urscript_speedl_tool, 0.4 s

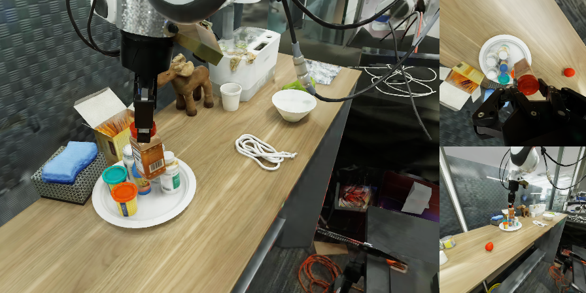R -128 326 456, -16 99 -6, 15 -4 -99, 44. Camera 531, 0 62 78, 100 0 0

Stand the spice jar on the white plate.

speedl(in_tool([0.005, -0.001, 0.032, -0.01, 0.00, 0.01]), a=5)
rq_move(244)
